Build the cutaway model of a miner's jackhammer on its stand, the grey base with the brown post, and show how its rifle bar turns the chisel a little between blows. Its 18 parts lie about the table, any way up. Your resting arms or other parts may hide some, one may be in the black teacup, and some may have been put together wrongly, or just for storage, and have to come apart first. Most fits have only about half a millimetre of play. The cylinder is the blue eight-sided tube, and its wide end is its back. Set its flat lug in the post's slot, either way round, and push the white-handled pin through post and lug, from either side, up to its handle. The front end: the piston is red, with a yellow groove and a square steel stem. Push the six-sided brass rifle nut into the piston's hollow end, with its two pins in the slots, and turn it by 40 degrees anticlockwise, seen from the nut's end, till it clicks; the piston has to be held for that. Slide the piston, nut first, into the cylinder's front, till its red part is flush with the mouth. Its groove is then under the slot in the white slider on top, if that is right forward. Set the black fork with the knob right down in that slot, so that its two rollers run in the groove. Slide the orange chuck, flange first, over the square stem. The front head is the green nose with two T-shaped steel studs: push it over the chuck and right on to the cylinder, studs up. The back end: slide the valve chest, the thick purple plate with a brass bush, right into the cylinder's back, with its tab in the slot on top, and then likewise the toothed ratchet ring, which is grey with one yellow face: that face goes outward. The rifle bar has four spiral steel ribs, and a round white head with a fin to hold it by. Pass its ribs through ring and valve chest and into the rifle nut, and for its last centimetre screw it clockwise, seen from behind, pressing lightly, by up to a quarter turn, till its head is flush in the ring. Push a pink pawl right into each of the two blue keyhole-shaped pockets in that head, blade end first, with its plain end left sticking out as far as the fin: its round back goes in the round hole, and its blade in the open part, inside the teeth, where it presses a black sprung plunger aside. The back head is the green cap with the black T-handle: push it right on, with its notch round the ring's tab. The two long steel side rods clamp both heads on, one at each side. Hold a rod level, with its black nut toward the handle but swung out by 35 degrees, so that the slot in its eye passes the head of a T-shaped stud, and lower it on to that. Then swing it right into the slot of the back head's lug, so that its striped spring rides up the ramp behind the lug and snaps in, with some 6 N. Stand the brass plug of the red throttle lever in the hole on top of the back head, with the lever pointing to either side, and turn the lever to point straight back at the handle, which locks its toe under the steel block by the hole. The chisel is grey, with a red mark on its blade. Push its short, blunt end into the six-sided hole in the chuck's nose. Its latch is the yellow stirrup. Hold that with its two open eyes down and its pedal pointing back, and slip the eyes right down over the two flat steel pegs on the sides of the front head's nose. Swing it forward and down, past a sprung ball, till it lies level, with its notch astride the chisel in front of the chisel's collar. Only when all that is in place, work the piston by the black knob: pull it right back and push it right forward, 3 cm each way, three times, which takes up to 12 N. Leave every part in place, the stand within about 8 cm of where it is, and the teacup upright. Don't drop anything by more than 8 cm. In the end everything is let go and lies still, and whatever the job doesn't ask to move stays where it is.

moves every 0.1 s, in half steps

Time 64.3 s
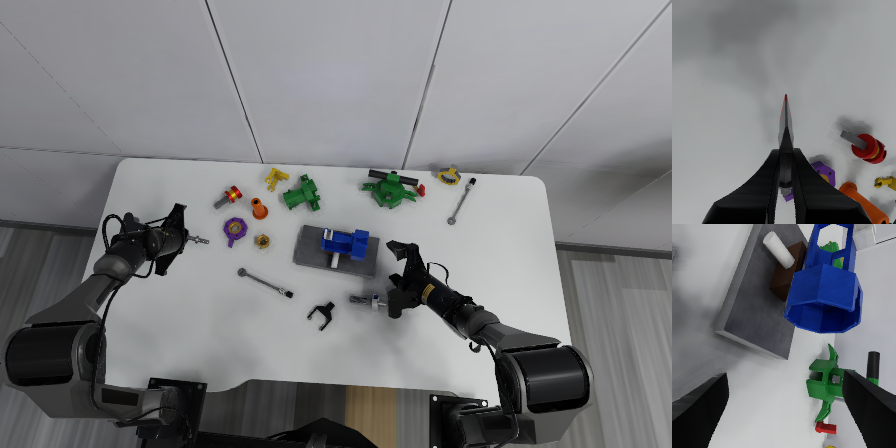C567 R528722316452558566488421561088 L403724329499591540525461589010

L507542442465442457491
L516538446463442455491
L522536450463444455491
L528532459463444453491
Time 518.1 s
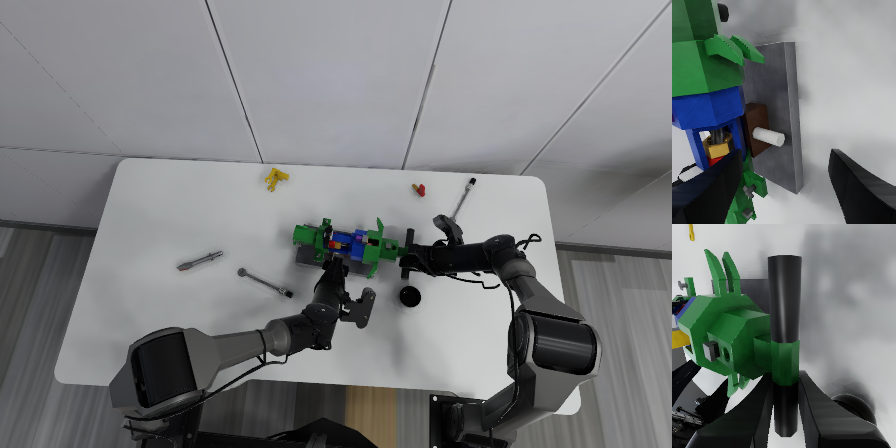C567 R534721313431571512570570488018 L495722305511581558476559423070

R489500504
R487500503
R485500505
R483500504
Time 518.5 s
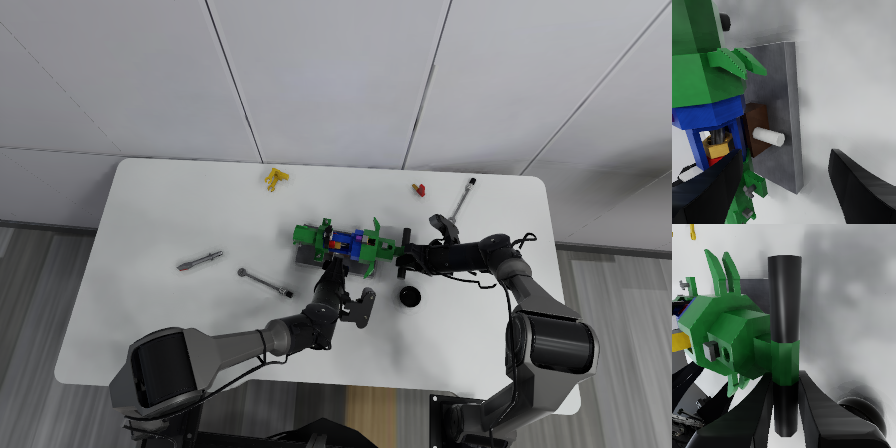C567 R532721313431571512570570488018 L495722305511581558476559423070

R487500503
R488500506
R487500505
R489500504
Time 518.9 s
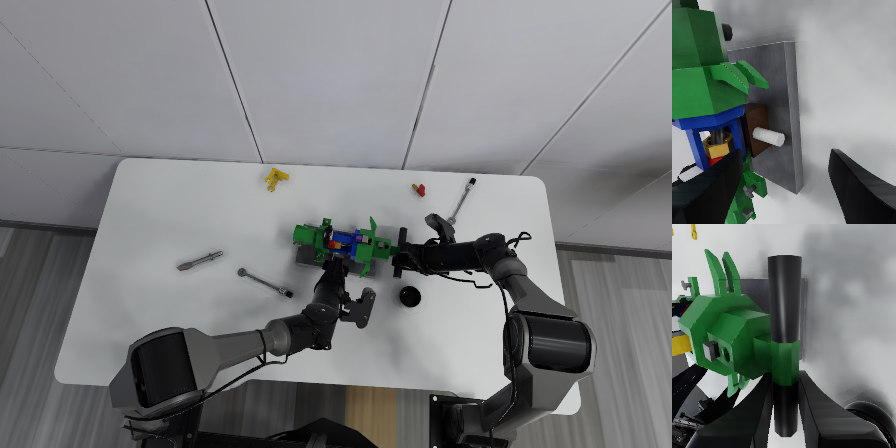C567 R530721313431571513570570487018 L495722305511581558476559423070

R489500504
R488500506
R487500505
R487500505
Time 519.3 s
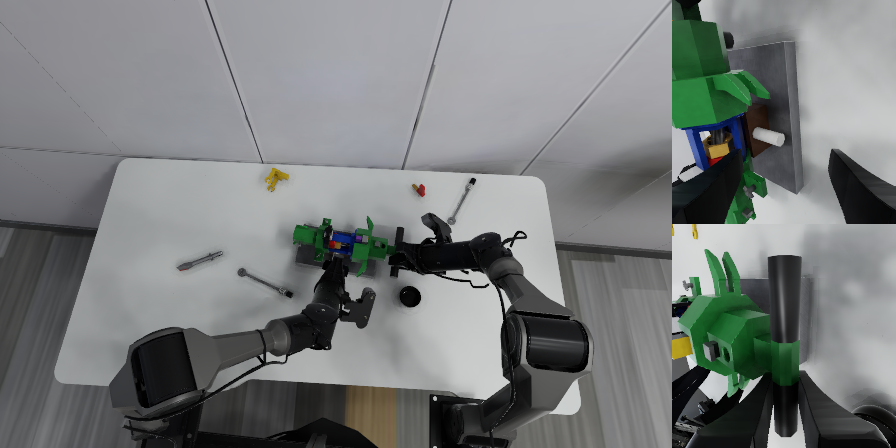C567 R528721314431571513570570487018 L495722305511581558476559423070

R491500504
R493500503
R493500505
R493500503
R495500503
R495500503
R493500503
R493500503
R498500502
R500500500
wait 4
R500500500500500500523
R500500500500500500523
R500500500500502500517
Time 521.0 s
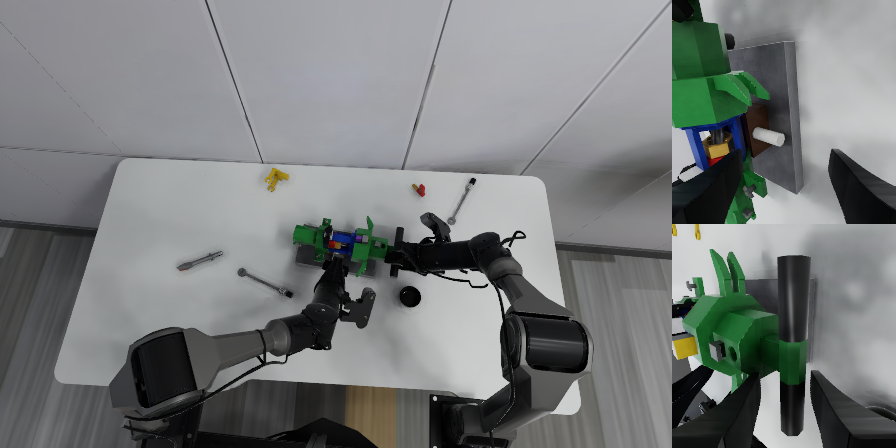C567 R528721314431571513570570488038 L495722305511581558476559423070

R504504499
R504504499
R504506499
R504506499
R504506499
R504506499
R504506499
R504506499
R504506499
R504504499
R504504499
R502504498
R502504498
R502504498
R502504498
R502504498
R502504498
hold
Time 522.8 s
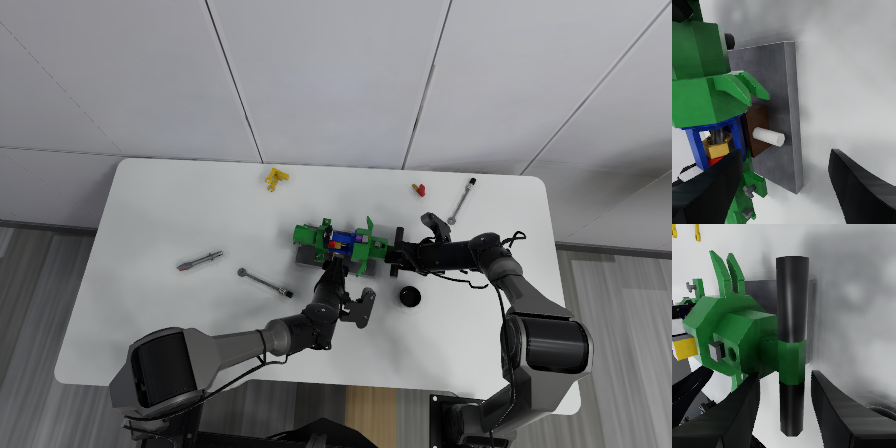C567 R528721314431571514570570487039 L495722305511581558476559423070

hold
hold
R538472502497500495500 L458476515503484486500
R575442505498502491500 L413450532506466473500
R601448543496510470500 L377436546509452461500
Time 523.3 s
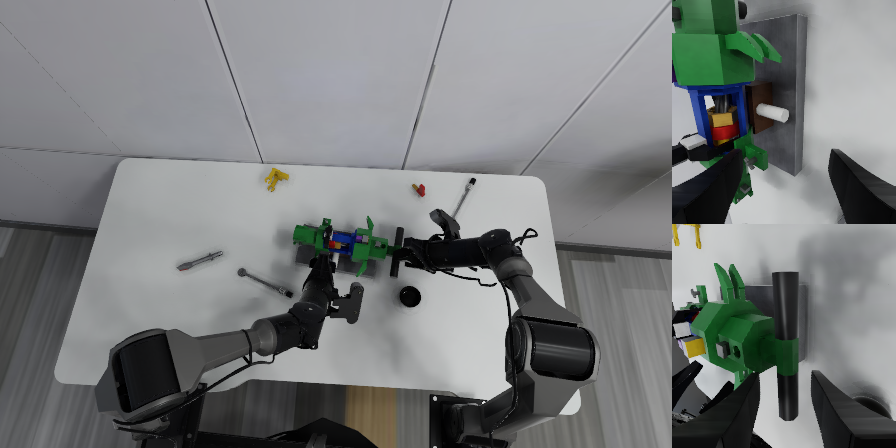C567 R534716316433573514572568485039 L486718308509579561489561422070

R610472578494516452500 L366432556510448455500
R610500605493522441500 L363442551509448451500
R610518613491526439500 L362452547509448451500
R609532617495528439495 L358464538507448450500
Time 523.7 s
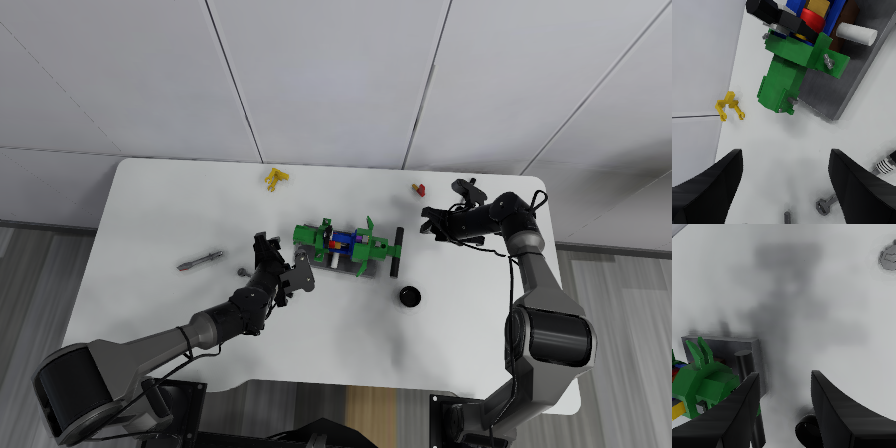C567 R551715332459590517586544474038 L461709316508573568529563428070

R607534618497528440495 L356472531505448452500
R606536620501530441495 L352484518503448451500
R606538620503530441500 L353492508501448451500
R607544616505530440500 L356502494501448451500
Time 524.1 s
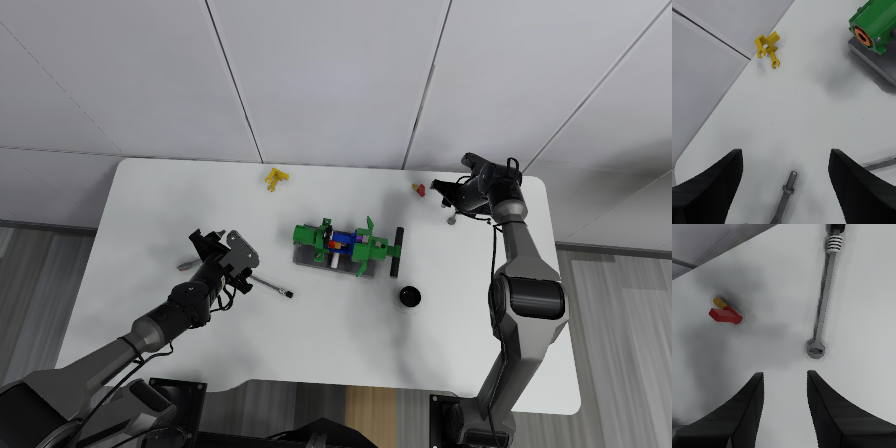C567 R568722352493597521591515461032 L435707319504571570566551445070

R606546614505532440500 L359508487498448452500
R572532572503522458500 L368516476498448452500
R540514532501512476500 L375518472498450452500
R519500508500504490500 L382518469503448449500
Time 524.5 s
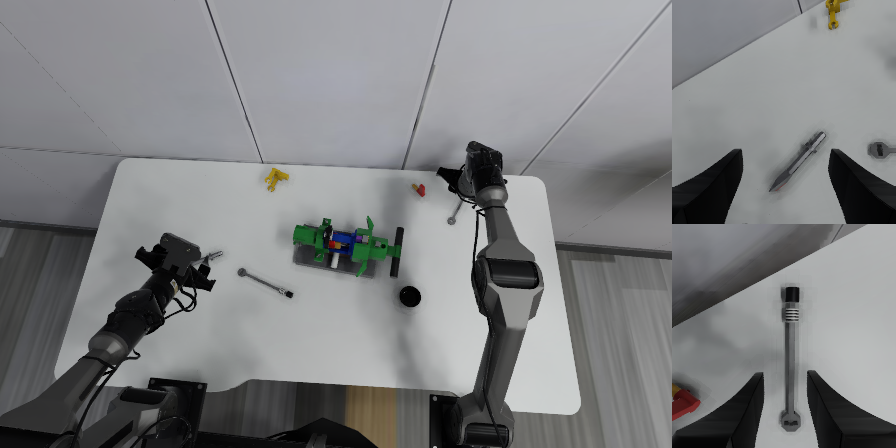C567 R578729363515596522587498451032 L413710316500571570588534466070

R509492506501502494500 L388514471507448450500
R507494506 L384502478516450454500
R507496504 L378494487526450459500
R507498504 L366482493533452471500
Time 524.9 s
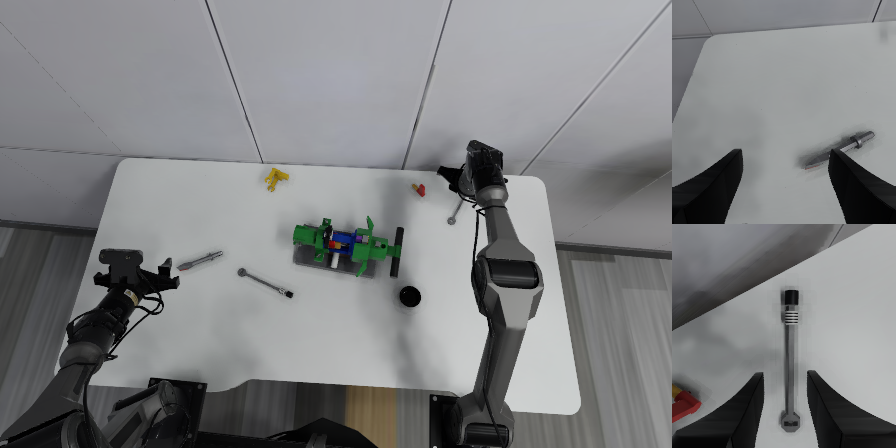C567 R578728363515596522587498450032 L389712311493566575600508502070

R507498504 L356474494539454482500
R507498504 L404478497528470492500
R507496504 L454486502517486498500
R507496504 L491492504509498498500
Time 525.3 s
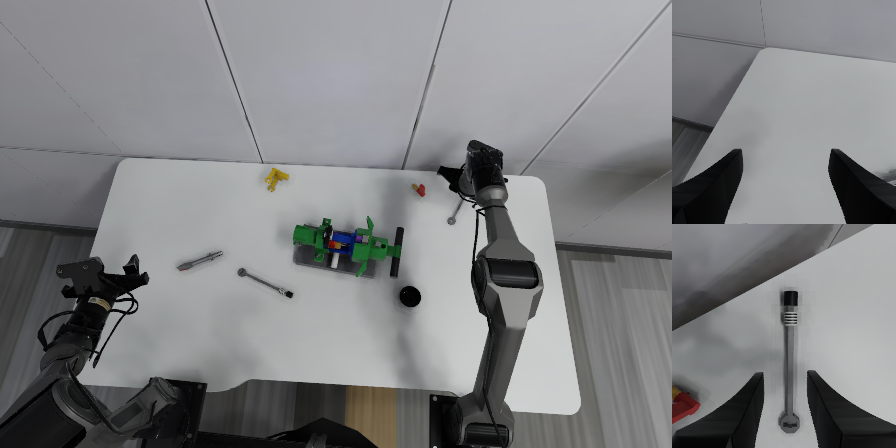C567 R578728363516596522587497450032 L374709310483557580598502519070

R505496503 L499498504
hold
hold
hold
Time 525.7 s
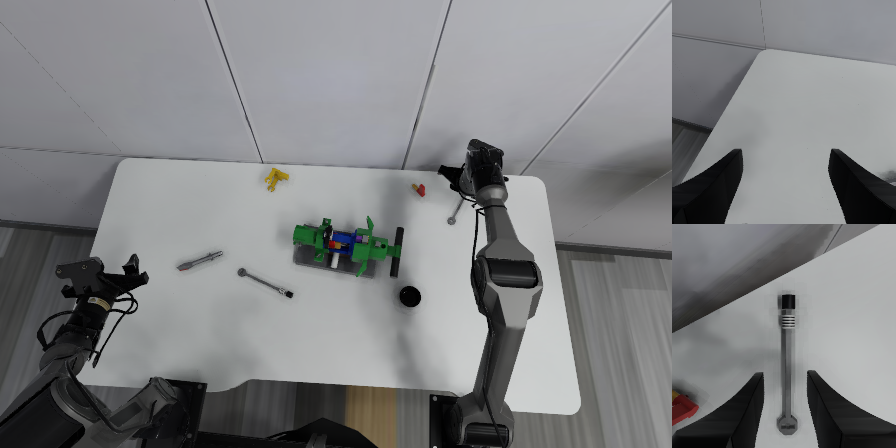C567 R579728364517596522587496450032 L374709310484556581598501519070

hold
hold
hold
hold
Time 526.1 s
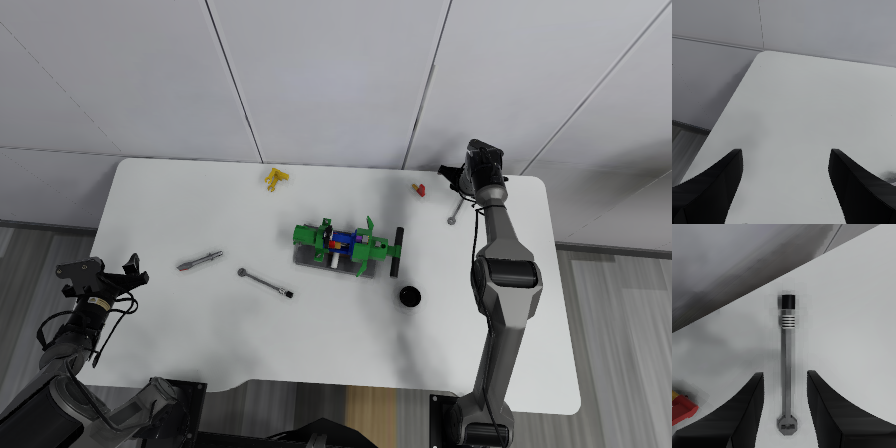C567 R579728364517596522587496450032 L374709311485556582598500518070

hold
R503516503500500500487
R507530506500502498487
R510540508502502498494
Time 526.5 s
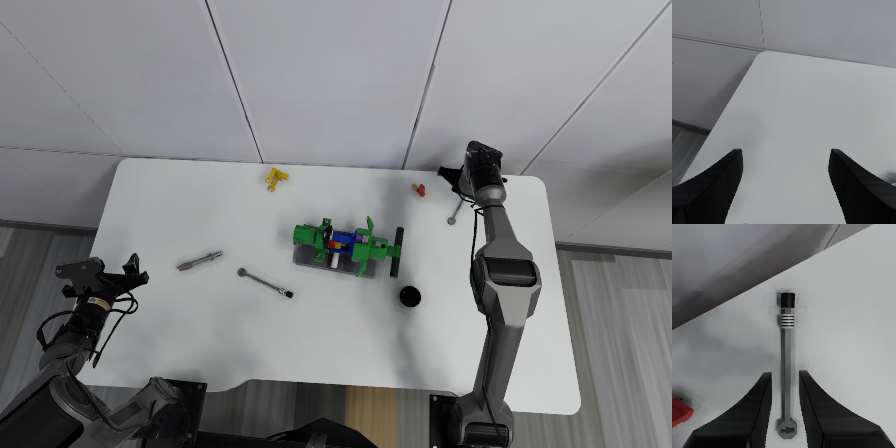C567 R579730364518596521586495450020 L374709311485556582598500519070

R512538511
R512532509504502499500
R509526506
R509522506
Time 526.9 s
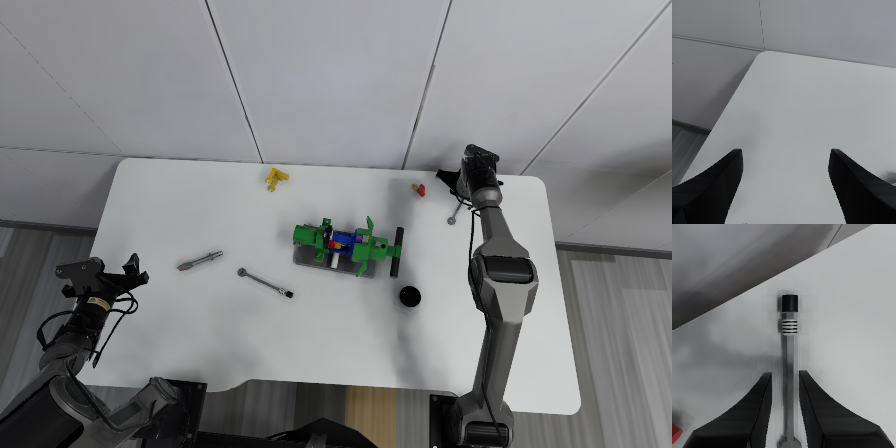C567 R580735365519596523586495450020 L374709311485556582598500519070

R509520506
R509520506
R511518507
R512516509
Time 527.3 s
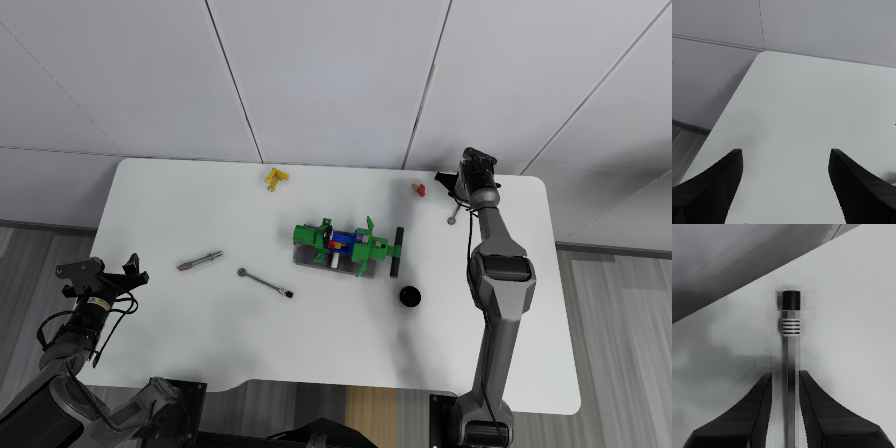C567 R580739365519596522586495450020 L374709311485556582598500519070

R510508508
R510502508
R508498508
R509496506
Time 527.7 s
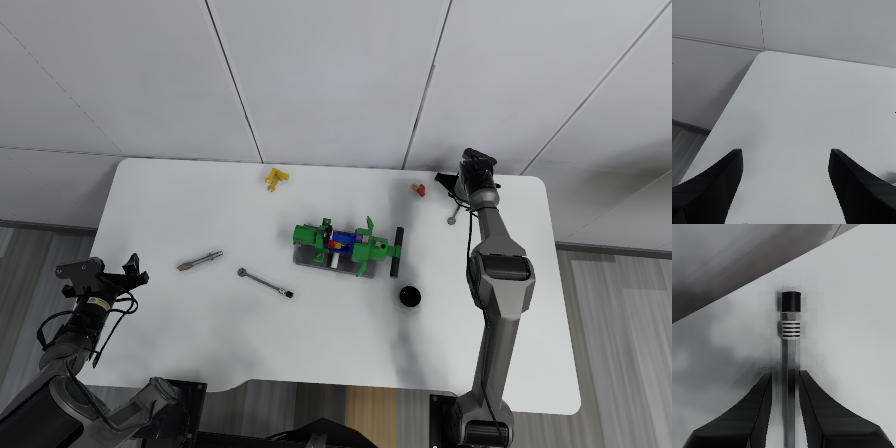C567 R580740365519596522586495450020 L374709311485556582598500519070

R509498506
R509498506
R509498506
R507498506
R507498506
R509498504
R509498504
R507498504
R507498504
R507498504
R507498504
R507498504
R507500504
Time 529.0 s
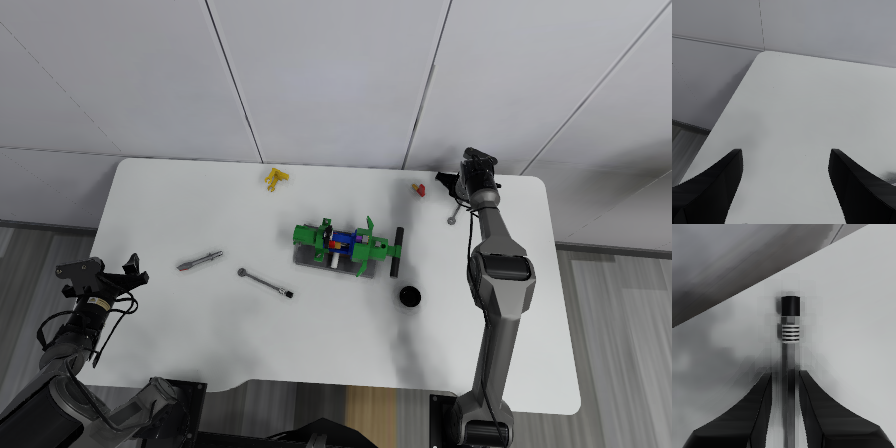C567 R581739366519596523586495450020 L374709311485556582598500519070

R506500501
hold
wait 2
R500504500
R500508500
